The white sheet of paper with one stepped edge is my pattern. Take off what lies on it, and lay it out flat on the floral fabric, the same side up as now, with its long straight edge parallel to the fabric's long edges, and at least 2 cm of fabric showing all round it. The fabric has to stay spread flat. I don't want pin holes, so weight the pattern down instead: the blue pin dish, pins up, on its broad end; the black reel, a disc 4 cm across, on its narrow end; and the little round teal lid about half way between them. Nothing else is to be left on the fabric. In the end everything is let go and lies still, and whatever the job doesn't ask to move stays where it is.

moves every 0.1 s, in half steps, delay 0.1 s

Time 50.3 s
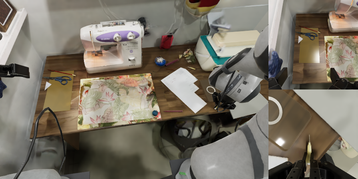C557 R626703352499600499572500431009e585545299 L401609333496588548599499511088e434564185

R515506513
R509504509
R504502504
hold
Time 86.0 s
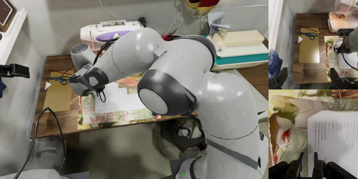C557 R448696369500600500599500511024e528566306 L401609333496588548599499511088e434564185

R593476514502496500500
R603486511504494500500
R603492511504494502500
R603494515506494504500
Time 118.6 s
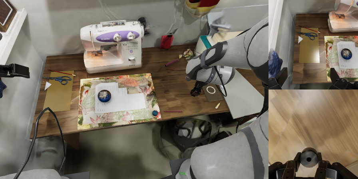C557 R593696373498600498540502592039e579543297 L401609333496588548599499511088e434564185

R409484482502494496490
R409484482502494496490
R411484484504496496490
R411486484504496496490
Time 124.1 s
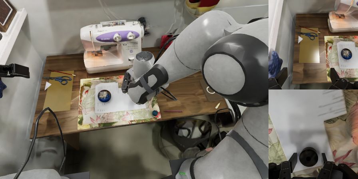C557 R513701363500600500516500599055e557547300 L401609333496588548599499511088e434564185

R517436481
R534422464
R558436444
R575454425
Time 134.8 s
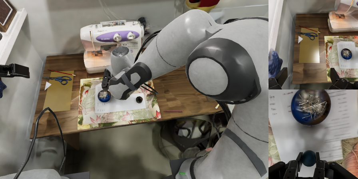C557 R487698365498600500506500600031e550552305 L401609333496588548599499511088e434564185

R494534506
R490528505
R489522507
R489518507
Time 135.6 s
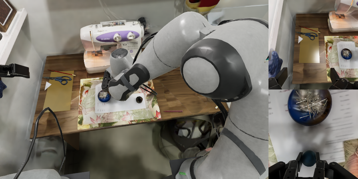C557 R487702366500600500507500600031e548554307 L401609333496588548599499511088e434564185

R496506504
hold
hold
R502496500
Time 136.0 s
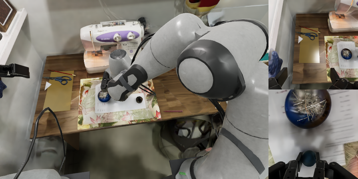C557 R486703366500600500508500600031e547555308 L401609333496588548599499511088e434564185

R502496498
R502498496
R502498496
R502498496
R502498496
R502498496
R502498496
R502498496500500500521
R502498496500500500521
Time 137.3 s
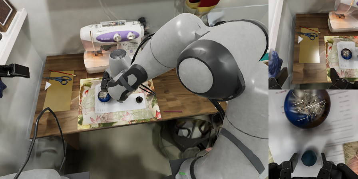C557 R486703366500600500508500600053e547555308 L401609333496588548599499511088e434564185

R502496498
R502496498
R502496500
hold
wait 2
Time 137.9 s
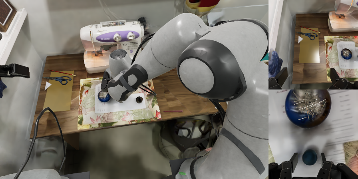C557 R486703366500600500508500600052e547555308 L401609333496588548599499511088e434564185

R500480500
R500460500
R510430495
R525406490
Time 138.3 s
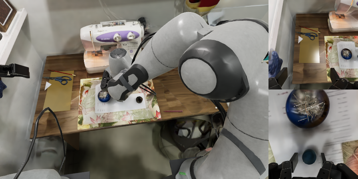C557 R486700367499600501508499600052e548553306 L401609333496588548599499511088e434564185

R550394477496500498537
R570390467494500498537
R581396459494498498534
R583402455494498500525
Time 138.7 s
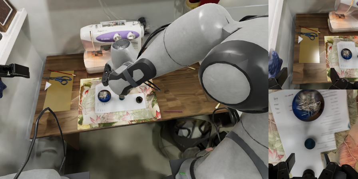C557 R492684366500600502509498600073e555546296 L401609333496588548599499511088e434564185

R571418459494496500515
R557434462494496500505
R534458470494496502500
R517478479494496502500
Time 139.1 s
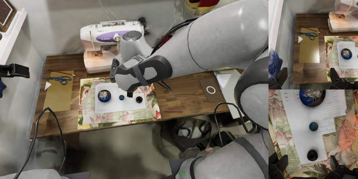C557 R502674362501600502509498600088e561540285 L401609333496588548599499511088e434564185

R505490484494496502500
R501496490494496502500
R497498492494496502500
R496496494494496502500
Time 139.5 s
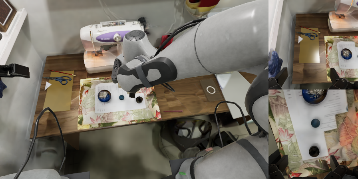C557 R503673361501600502509498600088e562539282 L401609333496588548599499511088e434564185

R496496496494498502500
R496494500
R496494502
R496494504
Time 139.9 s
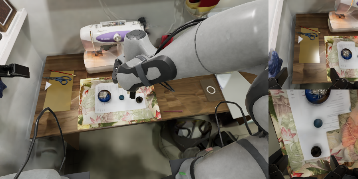C557 R503673359500600500508500600088e563539282 L401609333496588548599499511088e434564185

R496496504
R496500504
hold
hold
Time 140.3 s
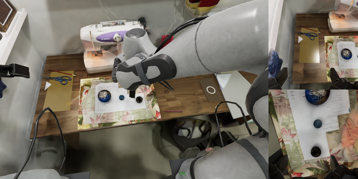C557 R503672360500600500508500600088e563539282 L401609333496588548599499511088e434564185

hold
hold
hold
hold
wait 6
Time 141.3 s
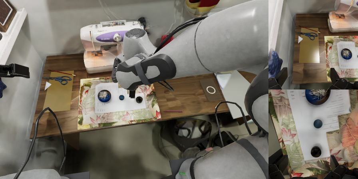C557 R503673360500600499508501600088e562539282 L401609333496588548599499511088e434564185

hold
hold
hold
hold
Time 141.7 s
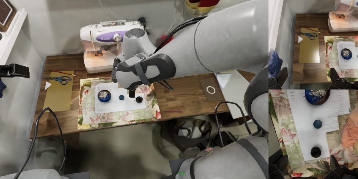C557 R502673360500600499508501600088e562539282 L401609333496588548599499511088e434564185

hold
hold
hold
hold
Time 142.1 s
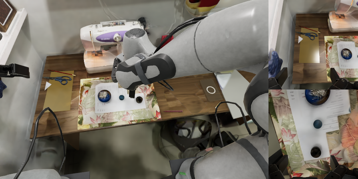C557 R502673360500600499508501600088e562539282 L401609333496588548599499511088e434564185

hold
hold
hold
hold
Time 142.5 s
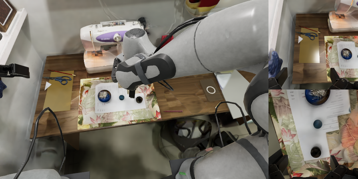C557 R502673360500600499508501600088e562539282 L401609333496588548599499511088e434564185

done
